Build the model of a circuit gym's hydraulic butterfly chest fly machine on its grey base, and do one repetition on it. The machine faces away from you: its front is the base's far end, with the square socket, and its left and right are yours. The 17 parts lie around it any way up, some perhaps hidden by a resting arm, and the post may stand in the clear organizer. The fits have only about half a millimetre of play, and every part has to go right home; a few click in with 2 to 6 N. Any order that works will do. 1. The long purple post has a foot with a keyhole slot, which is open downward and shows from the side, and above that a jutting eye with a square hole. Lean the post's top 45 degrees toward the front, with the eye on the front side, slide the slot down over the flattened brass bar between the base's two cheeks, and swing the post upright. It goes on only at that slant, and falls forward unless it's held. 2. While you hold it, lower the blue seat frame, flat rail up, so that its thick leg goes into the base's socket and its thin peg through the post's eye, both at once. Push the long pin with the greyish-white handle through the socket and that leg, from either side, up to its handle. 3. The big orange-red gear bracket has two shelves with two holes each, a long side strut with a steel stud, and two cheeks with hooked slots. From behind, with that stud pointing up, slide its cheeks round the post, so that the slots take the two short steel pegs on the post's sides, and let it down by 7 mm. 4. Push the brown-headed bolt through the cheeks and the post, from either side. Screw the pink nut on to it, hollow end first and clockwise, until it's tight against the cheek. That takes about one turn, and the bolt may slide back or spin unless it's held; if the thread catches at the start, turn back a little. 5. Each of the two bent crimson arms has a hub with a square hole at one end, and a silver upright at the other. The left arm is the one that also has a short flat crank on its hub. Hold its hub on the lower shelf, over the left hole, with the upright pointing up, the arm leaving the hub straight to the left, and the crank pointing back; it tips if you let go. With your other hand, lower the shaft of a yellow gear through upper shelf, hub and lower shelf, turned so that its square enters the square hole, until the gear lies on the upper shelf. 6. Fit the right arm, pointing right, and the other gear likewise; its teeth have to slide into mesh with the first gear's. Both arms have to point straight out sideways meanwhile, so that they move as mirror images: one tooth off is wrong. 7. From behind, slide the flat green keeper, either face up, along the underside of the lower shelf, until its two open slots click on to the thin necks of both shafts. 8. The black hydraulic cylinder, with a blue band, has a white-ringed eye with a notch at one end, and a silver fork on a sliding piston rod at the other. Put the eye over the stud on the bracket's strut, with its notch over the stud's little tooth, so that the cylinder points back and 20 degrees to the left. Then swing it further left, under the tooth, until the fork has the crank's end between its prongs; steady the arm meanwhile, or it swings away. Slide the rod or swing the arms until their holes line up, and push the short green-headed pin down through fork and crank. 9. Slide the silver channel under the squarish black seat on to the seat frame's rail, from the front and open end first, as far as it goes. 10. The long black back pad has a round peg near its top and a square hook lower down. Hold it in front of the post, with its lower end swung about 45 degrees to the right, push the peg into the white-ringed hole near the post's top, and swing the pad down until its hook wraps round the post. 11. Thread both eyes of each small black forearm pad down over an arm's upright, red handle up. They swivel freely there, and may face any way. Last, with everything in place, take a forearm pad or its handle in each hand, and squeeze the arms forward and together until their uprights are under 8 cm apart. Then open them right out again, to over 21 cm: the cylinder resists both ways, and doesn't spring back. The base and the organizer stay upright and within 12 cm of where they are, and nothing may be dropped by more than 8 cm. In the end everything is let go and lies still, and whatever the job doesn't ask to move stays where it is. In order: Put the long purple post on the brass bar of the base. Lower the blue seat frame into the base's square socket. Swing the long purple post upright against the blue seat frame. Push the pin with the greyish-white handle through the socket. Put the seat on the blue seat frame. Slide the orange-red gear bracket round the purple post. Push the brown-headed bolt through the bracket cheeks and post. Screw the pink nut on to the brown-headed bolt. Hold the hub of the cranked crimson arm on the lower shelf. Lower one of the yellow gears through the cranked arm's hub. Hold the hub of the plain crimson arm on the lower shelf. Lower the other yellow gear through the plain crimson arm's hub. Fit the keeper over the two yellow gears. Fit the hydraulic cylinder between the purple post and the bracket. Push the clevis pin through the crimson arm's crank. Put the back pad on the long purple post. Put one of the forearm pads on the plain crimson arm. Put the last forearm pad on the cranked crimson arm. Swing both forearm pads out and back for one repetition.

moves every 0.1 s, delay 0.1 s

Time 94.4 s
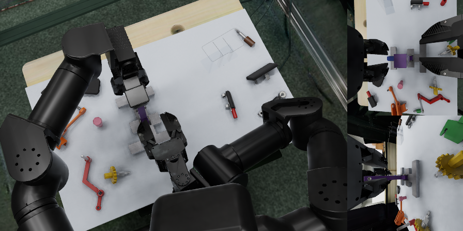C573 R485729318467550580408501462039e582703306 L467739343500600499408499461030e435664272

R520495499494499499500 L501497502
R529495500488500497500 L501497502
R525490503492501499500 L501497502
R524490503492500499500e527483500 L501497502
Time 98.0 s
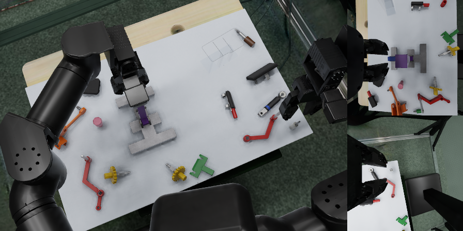C573 R587736322506597476403500476041e635657288 L467738343500600500408500461030e435663272

R507504499
R506503499
R504501499
R504502499
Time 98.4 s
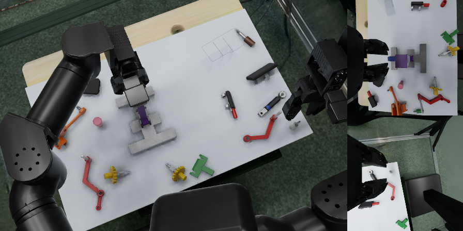C573 R590737322506597476403500476041e636657288 L467738343500600500408500461030e435663272

R505503499
R506503499
R503501499
hold
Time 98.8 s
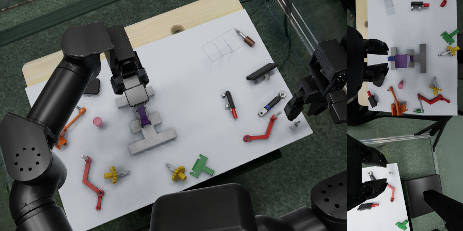C573 R591738322506597476403500476041e636656288 L467738343500600500408500461030e435663272

hold
hold
R500509497500500500479
R500516495500500500479
R500516494499500500484
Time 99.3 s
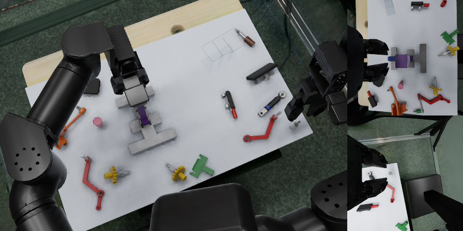C573 R592741321506597476403500477032e636656288 L467738343500600500408500461030e435663272

R499512495499499500494
R499507497
R499506498
R499507498
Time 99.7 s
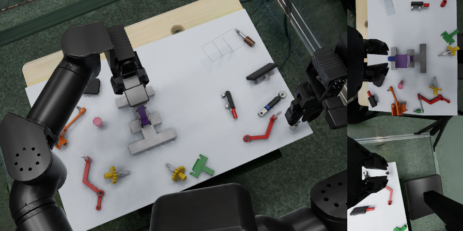C573 R592745320507597475403500476021e636657288 L467738343500600500408500461030e435663272

R499507497
R499504498
R499504499
R500505499
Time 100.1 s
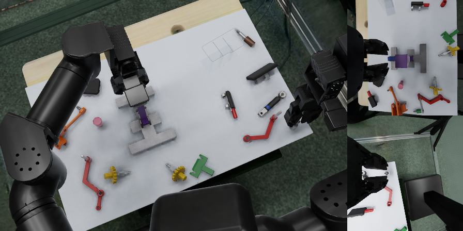C573 R592747319507597475403500476021e636658288 L467738343500600500408500461030e435663272

R500506498
R500505498
R500503499500500500479
R499501499500500500479
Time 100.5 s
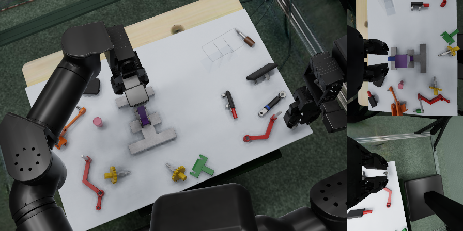C573 R592749319507597475403500476021e636658288 L467738343500600500408500461030e435663272

R499500499500500500487
hold
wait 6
R500483500 L507490501500497494509
R500466500 L514481501500493487509
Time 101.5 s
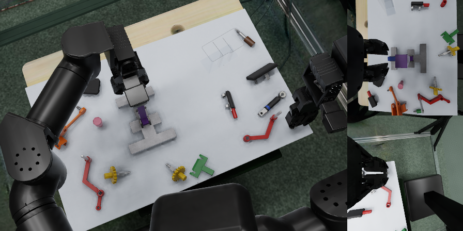C573 R592748318507597475403500476006e636657287 L467738343502600499408501460031e434662272

R495461507504501505496 L515478502500492486506
R490465511506501510496 L513480502500493488500
R490468511506501511496 L513483501501495490500
R487470511506502510496 L512483501501495490500
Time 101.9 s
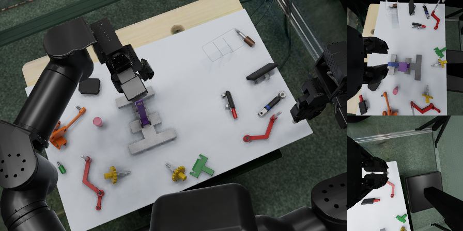C573 R589734320497598479403492478006e638652283 L473730344519598501414517451037e430662270

R484469511506502510496 L513483501500494490500
R481469511505501510496 L513482502499494490500
R488480507504500506496 L509488501500497493500
R487481507504501505496 L508488501500496493500
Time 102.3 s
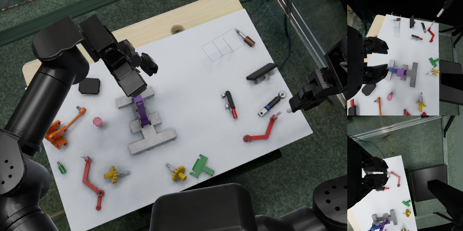C573 R583722324483597485404480479006e640649280 L477723344531595502421528445037e426662267

R480476508504501507496 L511485501499495491500
R476472511505501509496 L512482502499494490500
R485482508504501506496 L508488501500496493500
R484483507504501505496 L508488501500496494500
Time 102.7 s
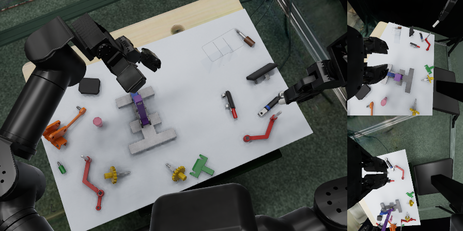C573 R575713326473596490406472480006e640648279 L481718344542591504429535439037e424662266

R478478508504501507496 L512484501499495491500
R473474510505501509496 L514480501499495490500
R483484507503501505496 L508488501499496494500
R475479508504501507496 L512483501499495491500
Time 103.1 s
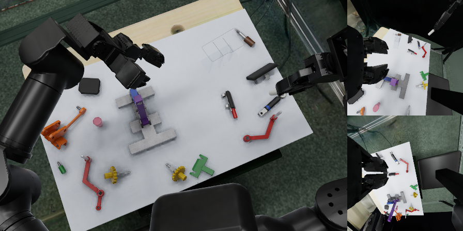C573 R567705329464593495409464480006e640647279 L485712345551586506437542434037e421662264

R462470512506502511496 L518474502498492487500
R454466514508502513496 L520469502497491485500
R453469514508501513496 L521468501496491485500
R458476511507501512496 L518473501496493487500
